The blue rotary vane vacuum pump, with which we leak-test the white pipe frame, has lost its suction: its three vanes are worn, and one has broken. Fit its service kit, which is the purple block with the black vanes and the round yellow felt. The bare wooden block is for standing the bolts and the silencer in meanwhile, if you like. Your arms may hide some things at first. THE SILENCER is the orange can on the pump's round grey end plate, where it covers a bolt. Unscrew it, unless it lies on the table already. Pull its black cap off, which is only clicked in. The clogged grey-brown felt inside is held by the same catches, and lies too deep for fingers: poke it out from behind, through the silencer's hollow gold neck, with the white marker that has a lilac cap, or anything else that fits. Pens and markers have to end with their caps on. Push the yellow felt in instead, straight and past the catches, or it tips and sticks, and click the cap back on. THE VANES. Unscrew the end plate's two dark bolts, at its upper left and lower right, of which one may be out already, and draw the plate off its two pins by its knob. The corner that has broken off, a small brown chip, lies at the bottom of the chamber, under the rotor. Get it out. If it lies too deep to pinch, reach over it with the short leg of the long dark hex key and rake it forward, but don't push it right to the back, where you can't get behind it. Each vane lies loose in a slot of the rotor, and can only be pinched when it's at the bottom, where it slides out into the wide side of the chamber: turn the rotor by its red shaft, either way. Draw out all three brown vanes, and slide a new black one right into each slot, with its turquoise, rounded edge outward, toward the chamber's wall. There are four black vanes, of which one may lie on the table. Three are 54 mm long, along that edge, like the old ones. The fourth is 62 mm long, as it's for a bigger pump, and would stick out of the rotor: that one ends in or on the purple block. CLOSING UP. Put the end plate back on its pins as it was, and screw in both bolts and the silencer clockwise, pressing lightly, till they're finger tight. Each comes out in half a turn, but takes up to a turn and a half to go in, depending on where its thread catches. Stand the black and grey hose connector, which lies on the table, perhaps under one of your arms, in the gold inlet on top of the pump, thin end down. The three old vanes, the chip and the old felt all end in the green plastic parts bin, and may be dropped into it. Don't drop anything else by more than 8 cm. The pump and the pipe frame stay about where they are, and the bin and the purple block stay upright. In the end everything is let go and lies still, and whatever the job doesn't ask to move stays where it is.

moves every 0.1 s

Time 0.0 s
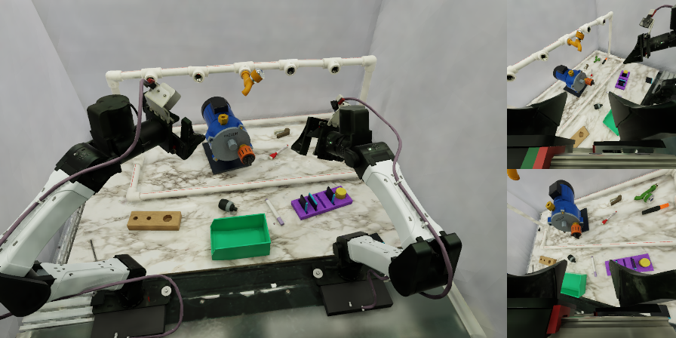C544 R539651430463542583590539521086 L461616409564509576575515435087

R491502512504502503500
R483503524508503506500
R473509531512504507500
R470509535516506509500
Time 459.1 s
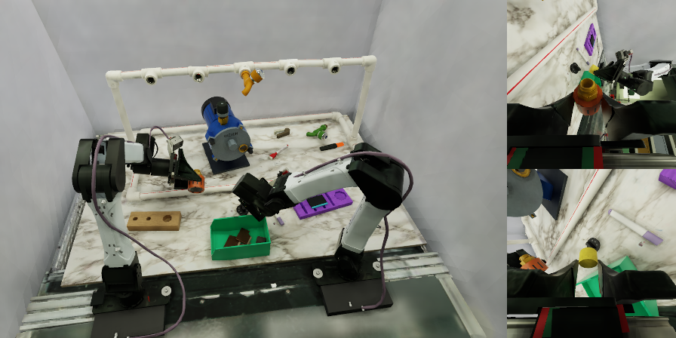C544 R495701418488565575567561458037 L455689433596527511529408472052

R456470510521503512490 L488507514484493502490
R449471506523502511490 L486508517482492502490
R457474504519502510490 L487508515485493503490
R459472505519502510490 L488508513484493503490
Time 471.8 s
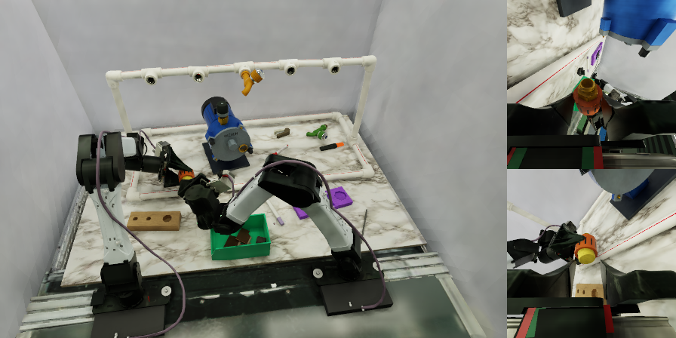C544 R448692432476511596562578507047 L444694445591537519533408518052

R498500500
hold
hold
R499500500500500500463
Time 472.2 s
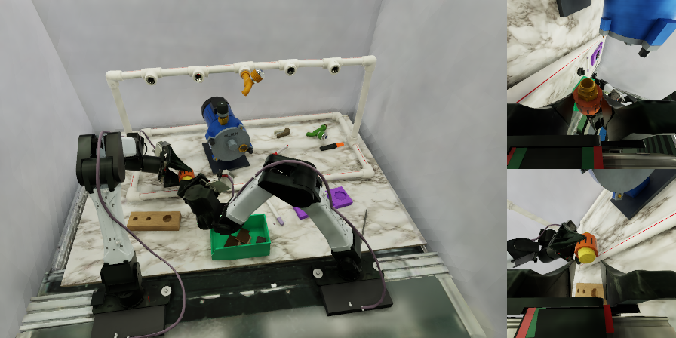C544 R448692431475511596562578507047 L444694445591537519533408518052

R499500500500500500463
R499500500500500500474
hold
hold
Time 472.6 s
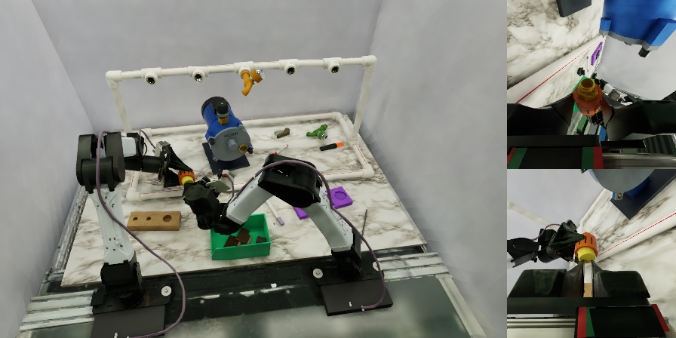C544 R448692431475511596562578507009 L444694445591537519533408518052

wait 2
R498500505
R497500510
R495500514
R495502517
R497506520
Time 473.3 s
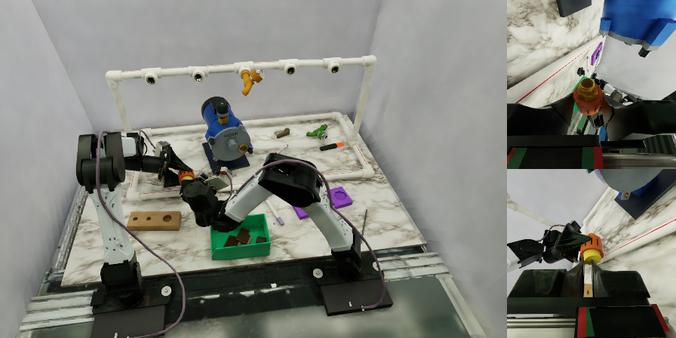C544 R446690433473510596560580508009 L444694445591537519533408518052

R499511520
R499514518500501497500
R499517517499501497500
R499518517499501496500
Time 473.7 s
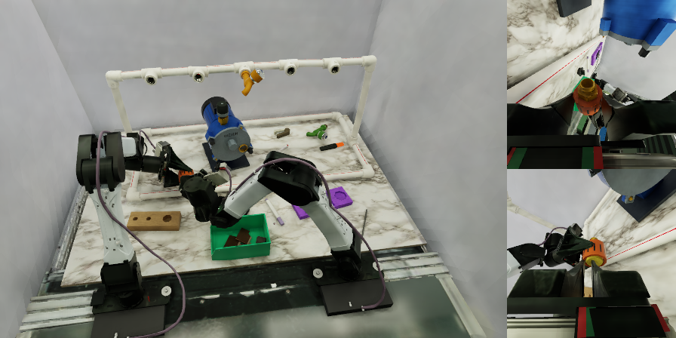C544 R445689436473510596559580509009 L444694445591537519534408518052

R500517517499501497500
R500517516500502497500
R501516515500502497500
R502516514500502497500 L500499498
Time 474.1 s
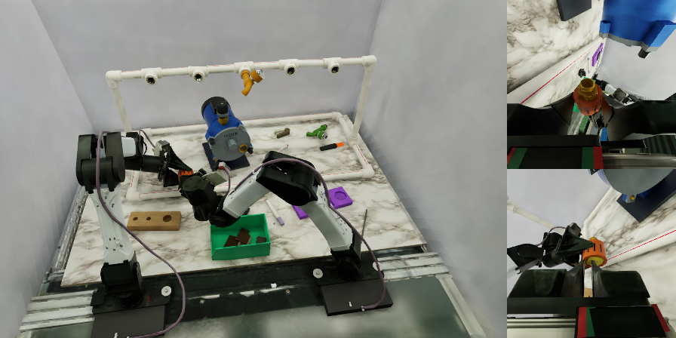C544 R444689437473510596560580509009 L444694446591537520534407516052

R503515514500502497500 L501499497
R503514514500502497500 L501499497
R503514514500502498500 L501499497
R504513513 L502498497
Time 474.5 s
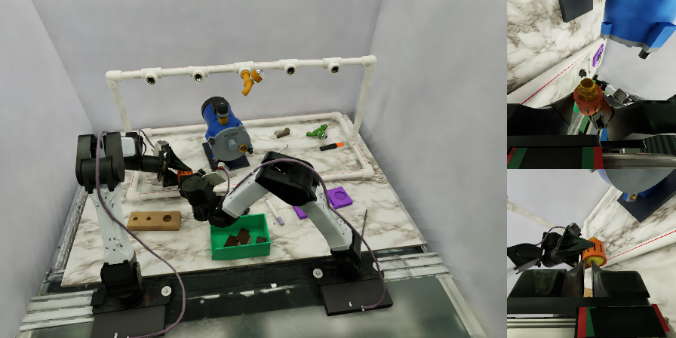C544 R444690437473510596560579509009 L443694446590538520535408517052

R505513513499502498500 L503497496498501498490
R505513513499502498500 L503497496498501498490
R505513513499502498500 L504497496498501498490
R506513510499502498500 L504497496498501498490
R507512506499502498500 L504497496498501498490
R508513504499502498500 L504497496498501498490
R509513501499502498500 L504497496498501498490
R509513501499502498500 L504497496498501498490
R510513499499502498500 L504497496498501498490
R511513496499502498500 L504497496498501498490
R511513496499502498500 L503497497498501498490
R510512496499502498500 L502497499
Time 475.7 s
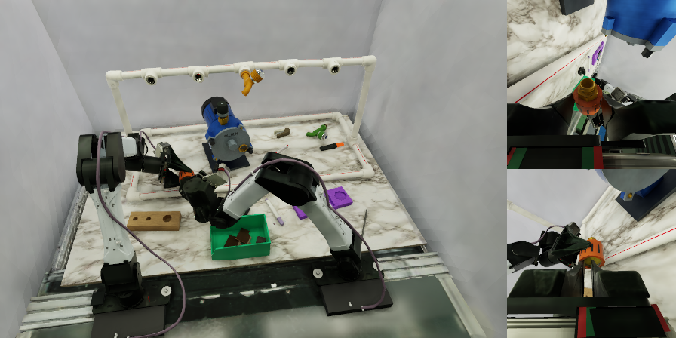C544 R444691437473510596561579509009 L444694444591538517534408520052

R509509495 L499498502
R509508495 L497499505503499499490
R509508496 L497499505503499500490
R508506498 L497500505503499500490
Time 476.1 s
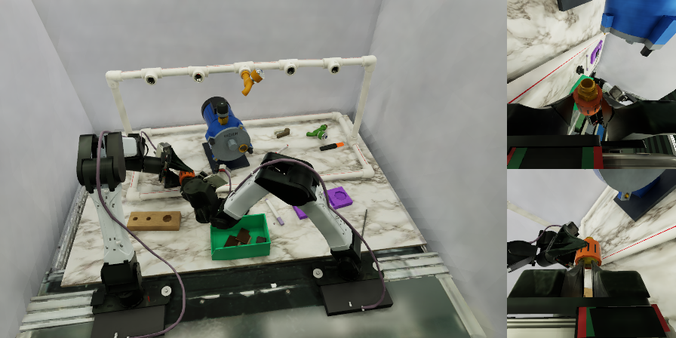C544 R445692437473511596562578509009 L445694444591537517533408521052

R507505498 L497500504
R507505498 L498500503
R507504497 L499501502
R506503498
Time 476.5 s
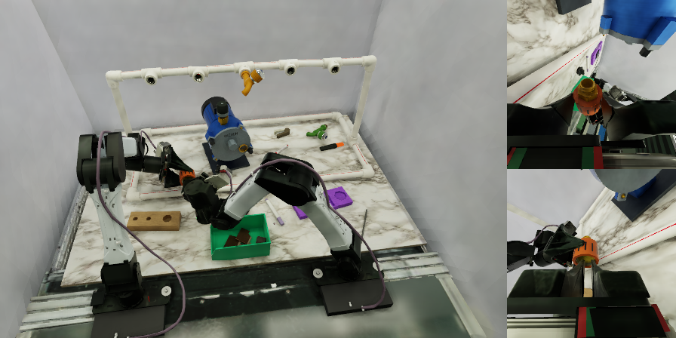C544 R447694436474512596563577508009 L445694444591536518533408519052

R503500498
R501499498
R500498498
R499498499
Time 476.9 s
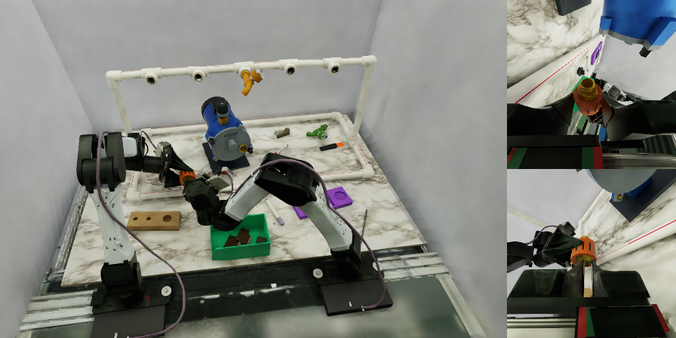C544 R447694436475511596563578507009 L445694445591536518533407518052

R499498500
R499498500
R499498500
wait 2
R499499502
R498499504
R497499506
R497499509
R495500510
R494501512
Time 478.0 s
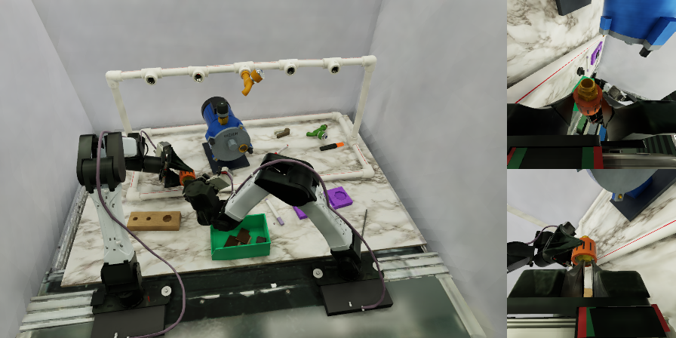C544 R447694436475511596562578507009 L445694445591536518533407518052

R494501512
R494502513
R494505513
R494506512
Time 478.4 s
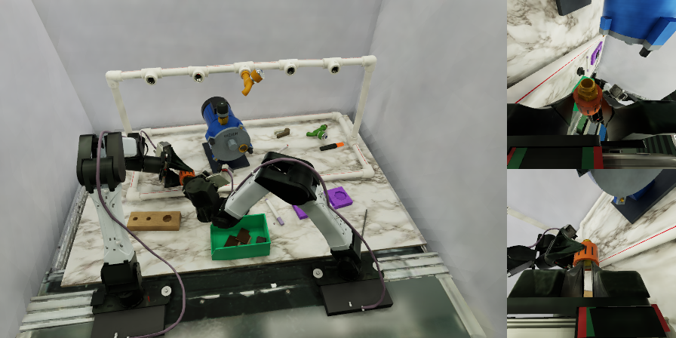C544 R447693438475511596561579507009 L445694445591536518533407518052

R494508511
R495509509
R496509508
R496509508
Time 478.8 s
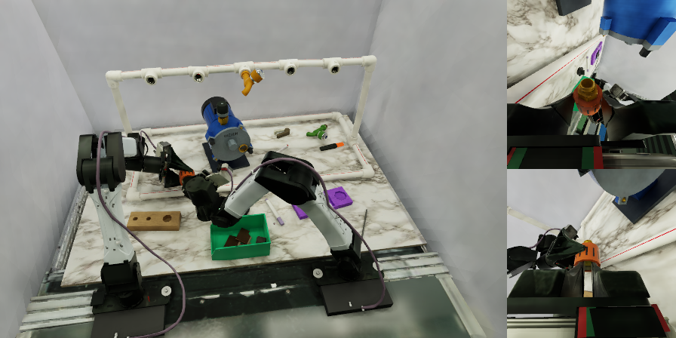C544 R446692439474511596560579507009 L445694445591536518533407518052

R496509508
R497509507
R500507505
R502506504 L502499498
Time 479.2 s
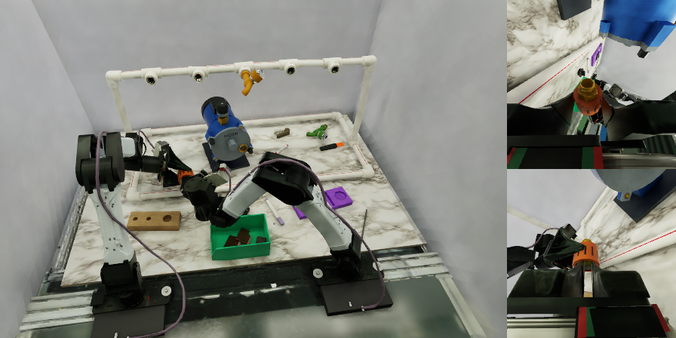C544 R445694440473510596560579508009 L443694445591536520533407517052

R503504504 L502500498
R503504503 L502500498
R503504503 L502500498
R503504503 L502499498
R503503503 L502499498
R503503503 L502499498
R503503503 L503499498
R505501493 L503499498
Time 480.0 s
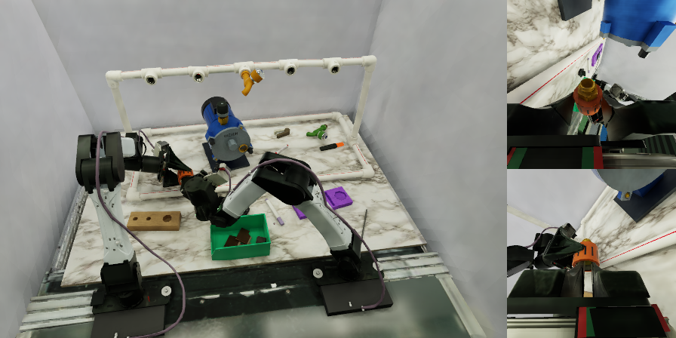C544 R444694440473511596561579508009 L443694446591537520534407517052

R507498484 L502499498
R510497474 L502498498
R512495464 L502499498
R517491454498499497522
R520489447495497494522 L497498504
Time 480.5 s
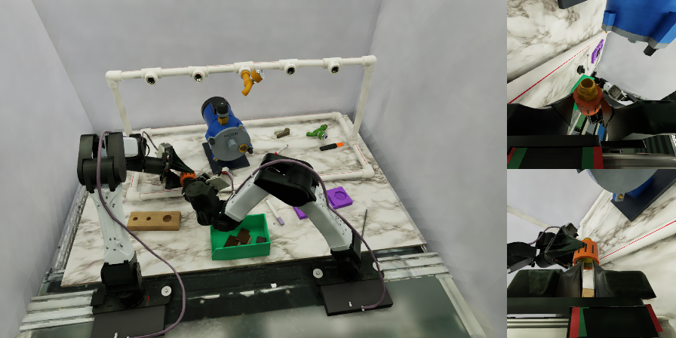C544 R448693434475511596562578507021 L446694443591537516534408520052

R517491454495496494516 L494498507503499500490
R517495468491493491500 L494499507504499500490
R518493483488491490500 L494500507504499501490
R521493488485488488500 L495501507504499501490
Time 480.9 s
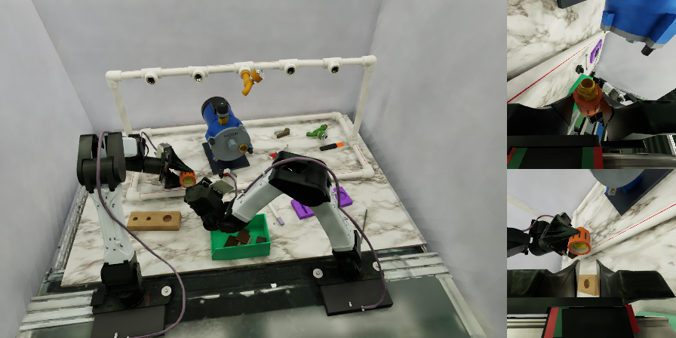C544 R453694428472522593571571505030 L445694443592536516532408521052

R522491489482485487500 L498501506504500501490
R521495485481483486500 L499501505504500501490
R520501481480482484500 L500501504503500501490
R519504479479481483500 L500501503
